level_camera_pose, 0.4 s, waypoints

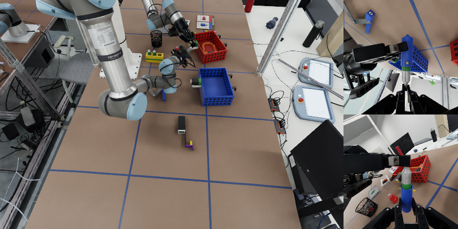R 85 880 1097, 36 42 83, 66 52 -55, 29. L 144 789 1090, 53 46 -71, 66 31 69, 9. Camera 1014, 1 82 58, 100 -1 0
R521720524536542583566552445029 L536697523553546429566531569009

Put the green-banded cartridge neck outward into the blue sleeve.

R521720524536542583566552445000 L533702524552546429566531569000
